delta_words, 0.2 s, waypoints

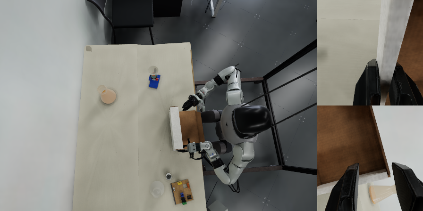R 153 1022 248, -79 -1 -62, -19 -95 26, 34. L 116 1076 5, -97 24 -8, -8 1 100, 9. Camera 1143, 0 97 25, 100 0 0

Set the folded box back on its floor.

R left 2 up 7 away 3 tipaway 9 ccw 5 tipleft 6 open 1 L right 0 tipaway 0 close 9
